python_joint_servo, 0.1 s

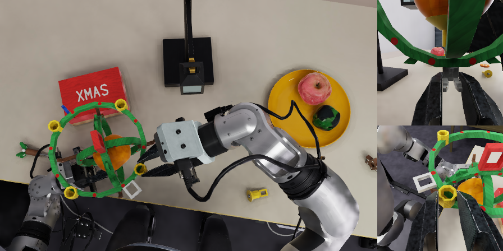R joints -96 -47 47 -2 71 40 67, 192 61 278, -46 80 -38, 87 49 -3, 18. L joints 7 42 -5 10 -58 -33 -73, 210 148 101, 47 -84 26, -87 -49 2, 16. Camera 136 -17 828, 23 5 -97, 19 -98 0
right.servo_j([-1.680, -0.815, 0.824, -0.030, 1.231, 0.691, 1.169])
right.gripper.move(0.018)
left.servo_j([0.130, 0.729, -0.088, 0.167, -1.017, -0.580, -1.271])
left.gripper.move(0.016)

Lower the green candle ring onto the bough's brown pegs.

right.servo_j([-1.649, -0.814, 0.822, -0.047, 1.219, 0.658, 1.145])
right.gripper.move(0.000)
left.servo_j([0.129, 0.741, -0.102, 0.169, -1.026, -0.590, -1.265])
left.gripper.move(0.000)
